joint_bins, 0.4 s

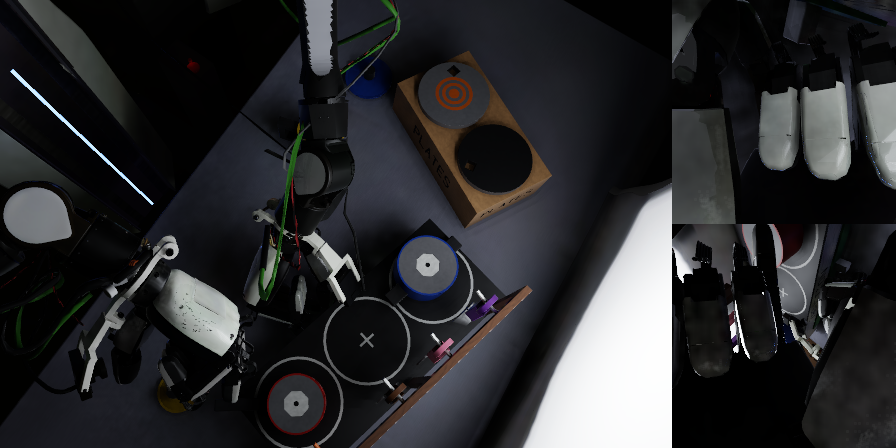R joints -6 -61 30 -64 -70 -40, 399 -182 194, -3 -28 -96, -90 -41 15, 90, tips 39 129 71, 43 10 79, 22 74 7, 36 73 -8, 46 74 -26. L joints 27 -85 79 130 -38 27, 458 1 16, 28 24 -93, -38 -86 -34, 0, tips 46 -81 61, 45 -55 64, 24 -71 8, 36 -69 -6, 50 -67 -21. Camera 542 -80 833, -16 23 -96, 82 58 0

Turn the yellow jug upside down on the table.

128 128 128 128 128 128 255 128 128 128 128 128 128 128 128 128 128 128 128 128 128 128 128 132 119 132 131 123 0 128 128 128 128 128 128 128 128 128 128 128 128 128 128 128
